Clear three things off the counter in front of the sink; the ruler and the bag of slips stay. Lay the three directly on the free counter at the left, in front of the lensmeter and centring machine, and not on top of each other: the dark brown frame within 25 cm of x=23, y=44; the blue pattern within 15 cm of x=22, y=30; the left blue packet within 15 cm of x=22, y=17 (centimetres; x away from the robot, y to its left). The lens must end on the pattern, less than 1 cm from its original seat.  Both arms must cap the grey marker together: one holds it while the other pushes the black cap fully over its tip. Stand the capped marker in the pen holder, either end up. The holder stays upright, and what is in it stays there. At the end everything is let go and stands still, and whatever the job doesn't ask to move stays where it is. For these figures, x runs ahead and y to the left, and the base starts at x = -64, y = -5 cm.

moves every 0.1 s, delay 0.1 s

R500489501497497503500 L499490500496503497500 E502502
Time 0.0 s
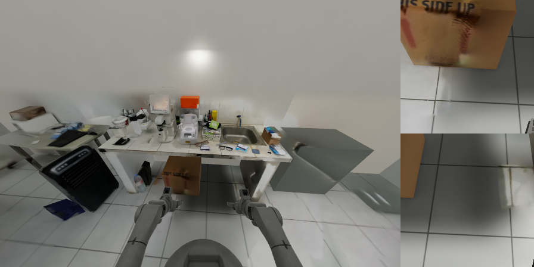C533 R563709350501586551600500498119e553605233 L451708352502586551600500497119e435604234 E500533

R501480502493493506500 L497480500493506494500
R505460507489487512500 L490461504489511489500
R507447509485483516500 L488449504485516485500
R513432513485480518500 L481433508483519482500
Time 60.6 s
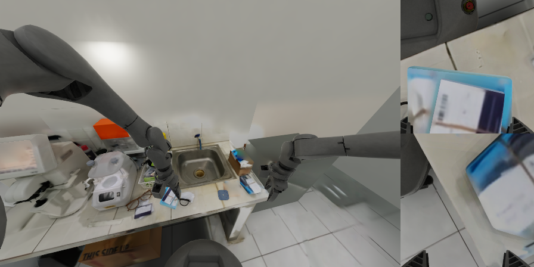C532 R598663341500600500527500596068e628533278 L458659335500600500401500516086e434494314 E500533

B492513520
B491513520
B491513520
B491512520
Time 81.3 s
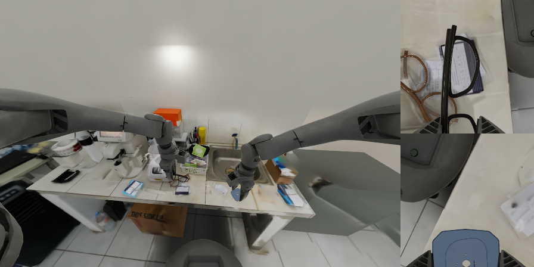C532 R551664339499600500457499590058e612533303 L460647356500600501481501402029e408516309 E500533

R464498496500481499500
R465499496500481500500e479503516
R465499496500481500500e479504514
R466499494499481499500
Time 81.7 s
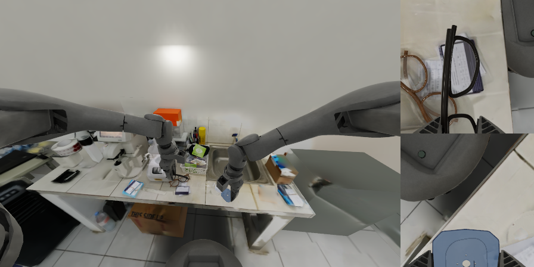C532 R537663338499600501435499576058e603533310 L460647356500600501480501402029e408516309 E500533

R465499495500481499500
R468499496500482499500
R472499496500484499500
R478499498500488499500
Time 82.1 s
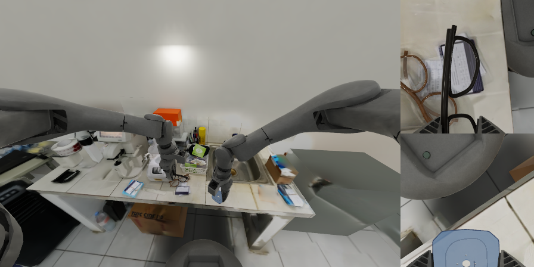C532 R524663336499600500419499558058e594533315 L460647356500600501480501402029e408516309 E500533

R482499498500490500500
R488499499500493500500
R492499499500495499500
R497499501500497499500
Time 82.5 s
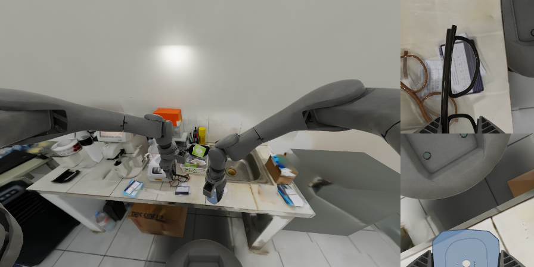C532 R518663336499600500413499550058e590533317 L460648356500600501480501402029e408516309 E500533

hold
hold
hold
R501500502
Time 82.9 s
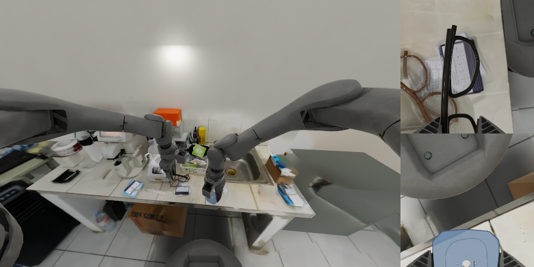C532 R518663336499600500413500549058e589533318 L460648356500600501480501402029e408516309 E500533

hold
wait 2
B501506503
B502511507
B504515509
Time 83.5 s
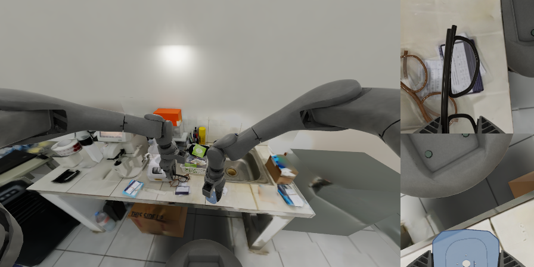C532 R518663336500600500413500549058e588533318 L459648356500600501480501402029e407516309 E500533

B505519510
B507521511
B508521511
B509521511
